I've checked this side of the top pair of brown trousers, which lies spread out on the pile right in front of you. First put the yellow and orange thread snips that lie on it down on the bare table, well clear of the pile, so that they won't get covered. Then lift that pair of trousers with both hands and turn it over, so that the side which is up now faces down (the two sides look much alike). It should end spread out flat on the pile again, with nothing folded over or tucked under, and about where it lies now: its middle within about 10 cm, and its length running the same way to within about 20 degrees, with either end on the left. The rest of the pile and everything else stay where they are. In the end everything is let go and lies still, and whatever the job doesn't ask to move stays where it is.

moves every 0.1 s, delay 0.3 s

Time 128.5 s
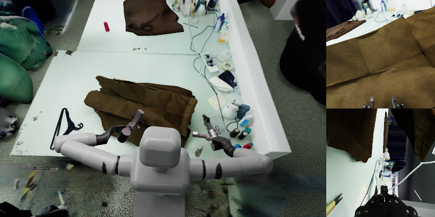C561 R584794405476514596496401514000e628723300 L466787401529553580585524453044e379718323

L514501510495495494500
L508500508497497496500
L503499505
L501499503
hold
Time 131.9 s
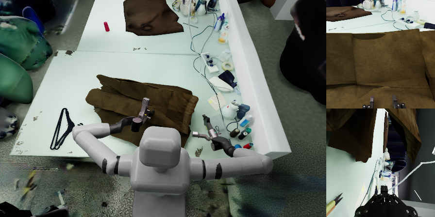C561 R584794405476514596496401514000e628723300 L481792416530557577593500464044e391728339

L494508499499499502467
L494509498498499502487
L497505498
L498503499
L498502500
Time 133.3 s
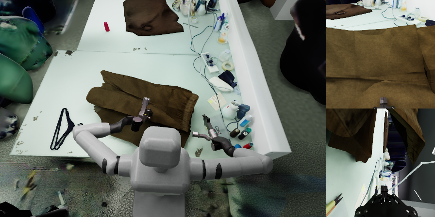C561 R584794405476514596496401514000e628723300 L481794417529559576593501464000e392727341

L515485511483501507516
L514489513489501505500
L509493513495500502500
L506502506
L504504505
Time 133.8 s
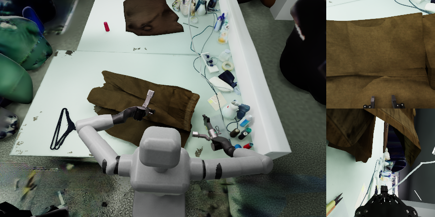C561 R584794405476514596496401514000e628723300 L483792417523580556592501461041e397723347

L502505502
L501506500
L501505500
L500504500
L500503499
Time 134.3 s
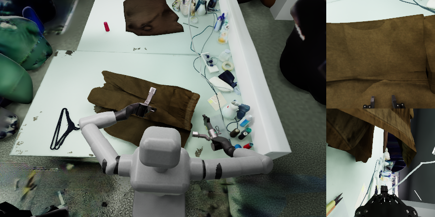C561 R584794405476514596496401514000e628723300 L485793419522582553592500461042e400722350

L500503499
L500503499
L500503499
L500503499
L500503499
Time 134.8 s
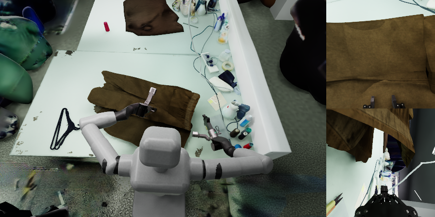C561 R584794405476514596496401514000e628723300 L485793420522582553592500461042e400723351

L500503499
L500503499
L500503499
L500503499
L500503499
L500503499
L500503499
L499504498
L499506497
L499506497500500501460
L499505497500500501460
L498505498499500501470
L498504498499500500490
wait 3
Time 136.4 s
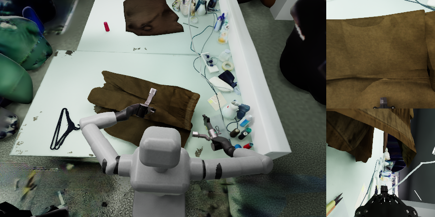C561 R584794405476514596496401514000e628723300 L485795419521582553592501461000e400723351

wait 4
L503493496499500501540
L505486493497500502540
L510484486496501501540
L512485483496501501523
L508490489499501500509
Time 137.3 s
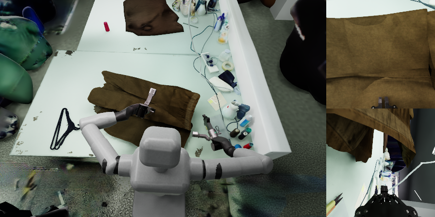C561 R584794405476514596496401514000e628723300 L484794418520583552593501462017e400723351

L505494496
L501501500
L501507500
L500509500
L500509500
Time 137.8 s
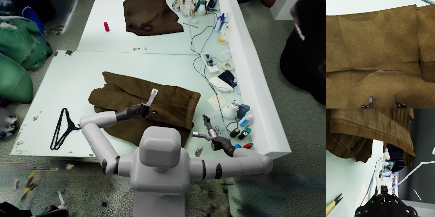C561 R584794405476514596496401514000e628723300 L487791412520586548592501461049e401722351

L500507499
L500507498
L500505499
L500504498
L500503498
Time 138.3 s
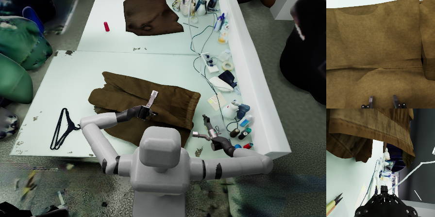C561 R584794405476514596496401514000e628723300 L487795411520585548592500461049e401723351

L500503498
L500503498
L500503498
L500502498
L500502498
L500502498
L500502498
L500502498
L500502498
L500502498
L500502498
L500502498
L499505497
L499507495
L498508495
L498509494
L498509494498501501460
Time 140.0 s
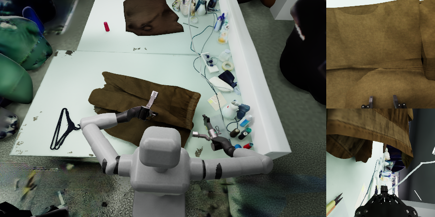C561 R584794405476514596496401514000e628723300 L487796411520585549592500462049e401724351

L498509494498501501460
L496509495498500502462
L494509497499499502481
L496506499
L498504500
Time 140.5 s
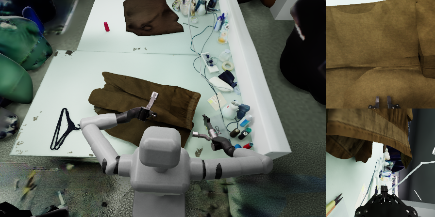C561 R584794405476514596496401514000e628723300 L488797410521585549592500461012e401724350

L498503499
L497503499
L497503500
L498503500
L498503500
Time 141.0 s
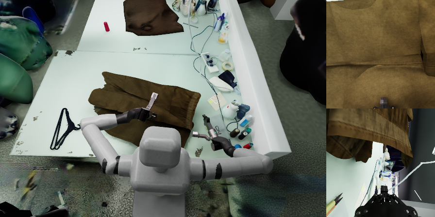C561 R584794405476514596496401514000e628723300 L487799410520585548592500461000e401724350

L498503500
L498503500
L497503499
L497503500
L498503500
L498503500
L498503500
L498503500
L498503500
L498503500
L497494501499500501540
L497485503499500501540
L500477519502500500536
L506473533505500498518
L507479535505499498505
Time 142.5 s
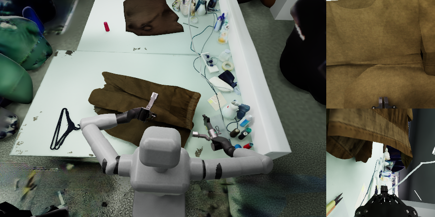C561 R584794405476514596496401514000e628723300 L486798409520586547592501461015e401724351

L508488527
L506498514
L503502509
L501506504
L500508501
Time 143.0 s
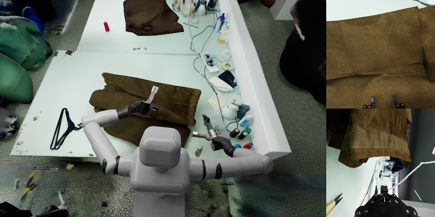C561 R584794405476514596496401514000e628723300 L488792420520584550592501461042e403722353

L500506499e499509497
L499506497e498508497
L499506496
L499505496
L499505496
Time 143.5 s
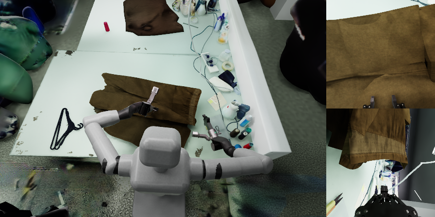C561 R584794405476514596496401514000e628723300 L488795421521583551592501461042e404724353

L499504497
L499504497
L499504497
L499504497
L499504497
L499504497
L499504497
L499504498
L499503498
L499503498
L499504498
L499504498
L499507496
L498510495
L498510495
L498509495
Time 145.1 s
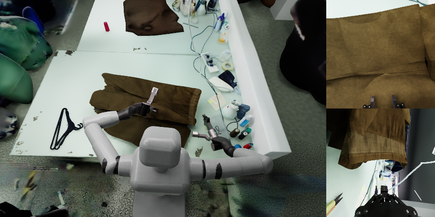C561 R584794405476514596496401514000e628723300 L488795420521583552592501462042e404725352

L498508495
L498508495
L498508495
L498508495
L498508495
L498508495
L498508495
L498508495
L498508495
L498508495
L498508495
L498509495498500501460
L498509495498500501460
L497509496498500501469
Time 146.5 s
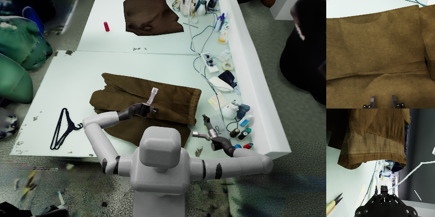C561 R584794405476514596496401514000e628723300 L488796420521582553592501462042e403725352

L495508498499500502488
L496504500
L496504500
L496504500
L496504500
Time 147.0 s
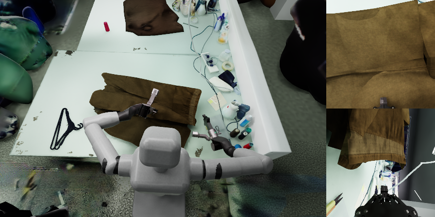C561 R584794405476514596496401514000e628723300 L489797419522583551592500461000e404726352

L496504500
L496504500
L496503500
L496503500
L496504500
L496504500
L496503500
L496503500
L496504500
L496504500
L496503500
L496503500
L496504500
R501503495500493500532 L496504500
R501506489500486500532 L496503500
R504512484500477499525 L496503500
R502515482500471500507 L496504500
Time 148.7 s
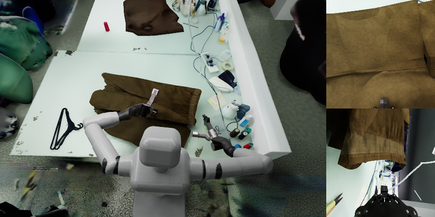C561 R583794405473514595496401514003e628723300 L489798419522583551592500461000e404726352

R498517486501469500500 L496504500
R491515492502469501500 L496503500
R487513497502473502500 L496503500
R488512500502477501500 L496503500
R489509500501483501500 L496504500
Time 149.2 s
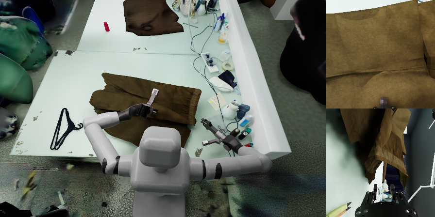C561 R580800396432513572492401510030e626726304 L489798419522583551592500461000e404726352

R492507502501488501500e484521517 L496504500
R494504501501492500500e489516509 L496503500
R497502502500496501500 L496503500
L496504500
L496503500
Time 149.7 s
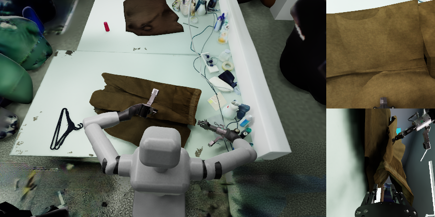C561 R574805394411510544491400505030e618737317 L489798419522583551592500461000e404726352

L496503500
L496504500
L496504500
L496503500
L496503500
L496503500
L496503500
L496503500
L496504500
L496504500
L496503500
R498505501 L496503500
R496510502 L496503500
R492511503 L496503500
R491508503 L496504500
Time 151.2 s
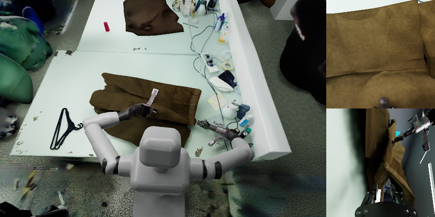C561 R574806394410509542492400505030e617740318 L489798419522583551592500461000e404726352

R489503505501500500500 L496503500
R488500505501500501500 L496503500
R490499504e497508497 L496503500
R492499504501500501500e498507496 L496503500
R491497504 L497503500
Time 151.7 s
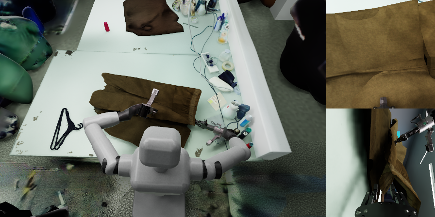C561 R569809397410509542493400504030e614743320 L489798419522583551592500461000e404726352

R489497504501500502500 L498504499
R488496503501500503500 L499503499
R488496503501499503500 L499503498
R488495502501499503500 L500503497
R487494503502499504500 L501503497
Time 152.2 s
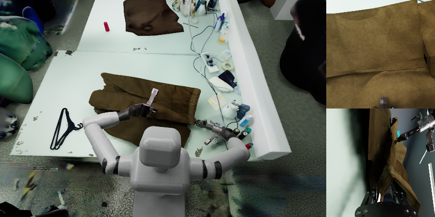C561 R568809398410508543493400504031e613744320 L487798420520583552592501462000e403726352

R489494503502499504500 L502503496
R490495502501499503500e497506498 L503504496
R491495501e499504497 L503504496
R492495501 L503504496
R492495501 L504504495
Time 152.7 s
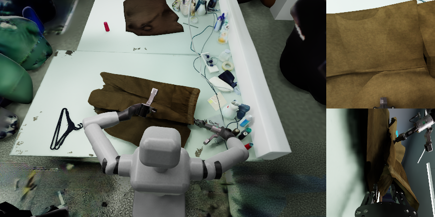C561 R567808399410507543494400503031e613745320 L487798420520583552593502462000e403726352

R492495501 L504504495
R492495501 L504504495
R493495501 L504504495
R493495501 L504504495
R493495501 L504504495
R493495501 L504504495
R493495501 L504504495
R493495501 L504504495
R493495501 L504504495
R493495501501499502468 L504504495
R493495501501499502468 L504504495
R493495501501500502480 L504504495
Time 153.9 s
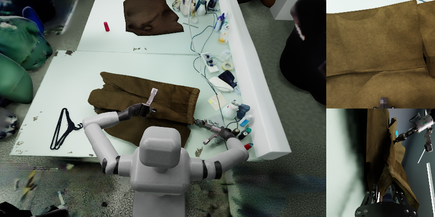C561 R566808399410506543494400503031e613746319 L486798420520583552593502462000e403726352

R495496502 L503504495
R496497501 L503504495
R496498501 L503504495
R496498501 L503504495
R496498501 L503504495
